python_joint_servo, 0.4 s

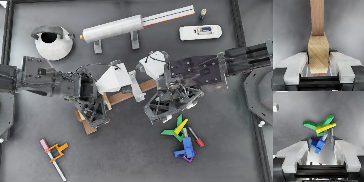R joints 0 12 15 12 73 62, -50 -117 106, -19 -13 -97, 43 -90 3, 39. L joints -3 6 24 3 54 -24, -7 93 89, 4 -11 -99, -94 -34 0, 30. Camera -164 -5 782, 26 -2 -97, -7 -100 0
right.servo_j([0.005, 0.206, 0.261, 0.205, 1.274, 1.086])
right.gripper.move(0.039)
left.servo_j([-0.046, 0.109, 0.422, 0.051, 0.935, -0.414])
left.gripper.move(0.030)

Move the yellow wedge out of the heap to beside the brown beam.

right.servo_j([0.232, 0.316, 0.129, -0.004, 1.487, 1.883])
right.gripper.move(0.040)
left.gripper.move(0.020)
